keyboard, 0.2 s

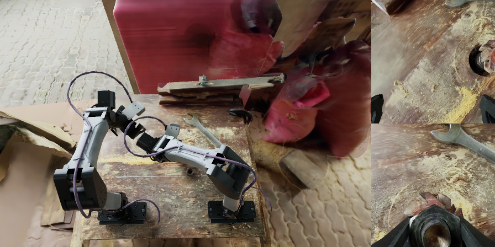R -49 841 373, 19 78 60, 97 -4 -24, 39. L -207 774 435, 42 83 37, 68 -2 -73, 90. Camera 977, 1 87 49, 100 -1 0

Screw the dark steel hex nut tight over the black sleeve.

R> x39
